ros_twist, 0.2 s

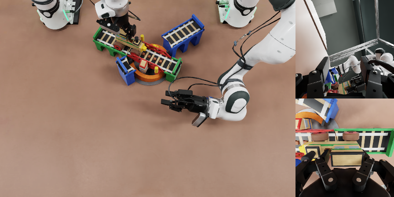R 230 -109 183, 0 -1 -100, -46 -89 1, 74. L 556 83 203, -14 -96 22, -25 25 93, 58. Camera 859 22 1059, -33 -1 -94, 0 100 -1

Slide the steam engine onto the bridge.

right_twist: {linear: {x: 0.045, y: 0.087, z: -0.002}, angular: {x: 0.00, y: 0.00, z: 0.00}}
right_gripper: {position: 0.074}
left_twist: {linear: {x: 0.000, y: 0.000, z: 0.000}, angular: {x: 0.00, y: 0.00, z: 0.00}}
left_gripper: {position: 0.058}
